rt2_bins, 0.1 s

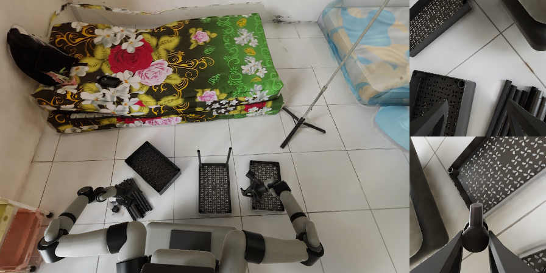R 364 -279 198, -10 67 -74, 75 -44 -50, 26. L 303 297 208, 2 -68 -74, -84 38 -38, 62. Camera 43 -50 1379, 49 1 -87, 6 -100 2

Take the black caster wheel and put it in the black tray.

0 128 110 121 112 124 131 255 123 146 121 146 129 129 78
